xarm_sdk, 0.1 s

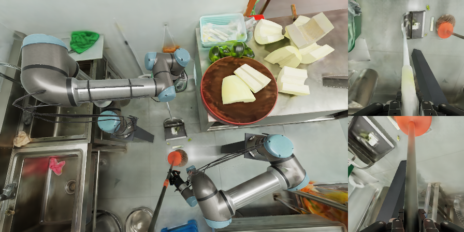R -276 111 -318, 47 68 -57, -88 39 -27, 25. L 254 194 154, -16 42 -90, -96 -27 4, 25. Camera -107 -1 984, 24 11 -97, 15 -99 -8
right.set_servo_cartesian([-276.1, 110.7, -317.8, -154.8, 51.1, -93.7])
right.set_gripper_position(240)
left.set_servo_cartesian([254.3, 194.3, 153.7, 177.3, 26.3, -75.4])
left.set_gripper_position(238)

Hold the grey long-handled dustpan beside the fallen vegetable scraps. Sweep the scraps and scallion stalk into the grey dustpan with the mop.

right.set_servo_cartesian([-275.2, 110.8, -322.7, -154.9, 51.1, -93.7])
right.set_gripper_position(3)
left.set_servo_cartesian([253.7, 195.9, 147.2, 177.3, 26.4, -75.3])
left.set_gripper_position(0)
